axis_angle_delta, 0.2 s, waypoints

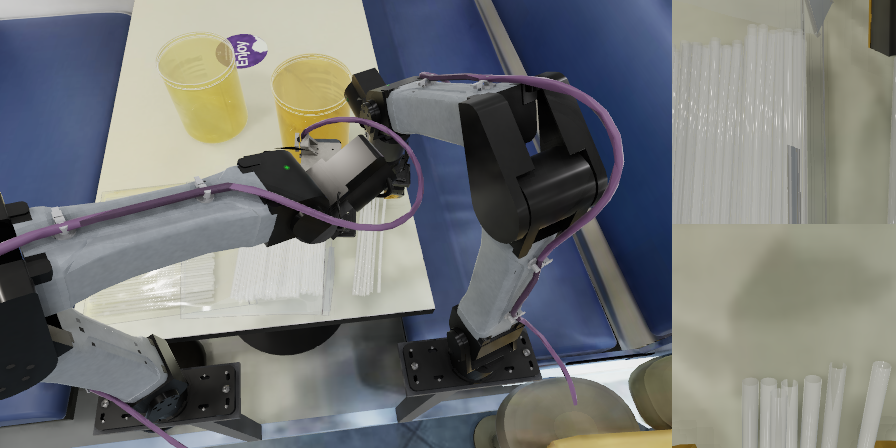R 312 -125 40, 10 6 -99, -17 -98 -8, 44. L 221 -23 142, 57 -7 -82, -13 -99 -1, 2. Camera -122 -9 696, 49 -6 -87, -12 -99 0

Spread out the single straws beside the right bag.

right position: -0.9 -1.3 -1.2; rotation: -0.48 0.80 -0.36 5.9; gripper: 4.4
left position: 0.0 0.0 0.0; gripper: 0.0
